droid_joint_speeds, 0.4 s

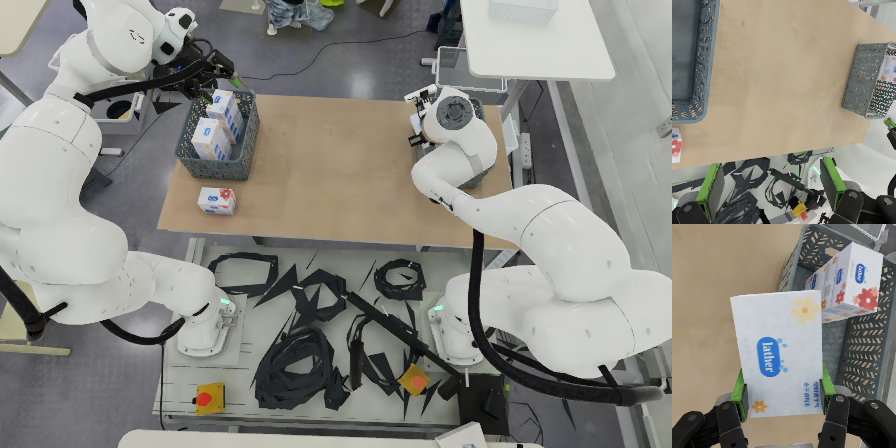R joints 11 -34 12 -151 -17 142 11, 449 -272 241, 52 -10 -85, 32 -90 30, 55. L joints -11 -22 8 -117 -24 101 -13, 462 291 369, 10 -46 -88, 20 -86 47, 81. Camera -221 -24 1069, 42 2 -91, 4 -100 0

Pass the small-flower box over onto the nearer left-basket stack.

[-0.05, -0.21, 0.58, 0.17, -0.40, 0.04, 0.29, 0.81, 0.00, -0.50, -0.16, -0.36, -0.27, 0.46, -0.28, 0.00]
